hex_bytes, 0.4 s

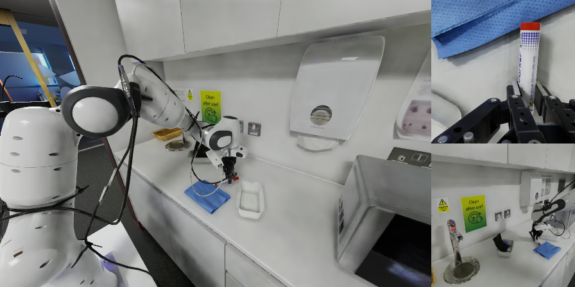R 54 506 624, -1 100 0, -36 -1 93, 19. Camera 529, -1 42 91, 100 3 0

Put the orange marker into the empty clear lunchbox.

7EB6636548097FC462FEF
